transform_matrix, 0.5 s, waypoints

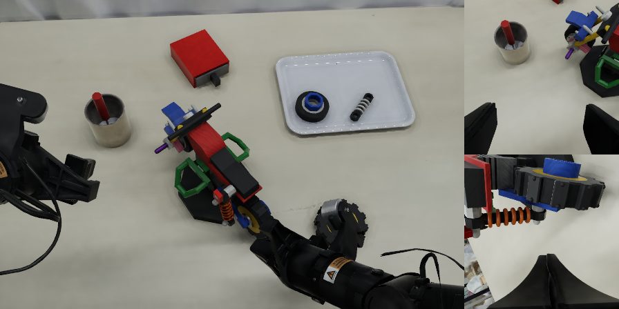R 171 -53 118, 49 58 -65, -41 -51 -76, 0. L 252 206 250, 57 -20 -80, -35 -94 -2, 71. Camera -6 20 737, 47 -5 -88, -4 -100 4
right matrix: 0.771 -0.405 0.492 0.171 -0.637 -0.508 0.580 -0.053 0.015 -0.760 -0.650 0.118; gripper: 0.000
left matrix: 0.745 -0.352 0.566 0.252 -0.293 -0.936 -0.197 0.206 0.599 -0.019 -0.801 0.250; gripper: 0.071

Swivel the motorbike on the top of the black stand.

right matrix: 0.755 -0.429 0.497 0.180 -0.654 -0.557 0.512 -0.054 0.057 -0.711 -0.701 0.079
left matrix: 0.744 -0.353 0.567 0.249 -0.295 -0.935 -0.195 0.208 0.599 -0.022 -0.800 0.253; gripper: 0.072
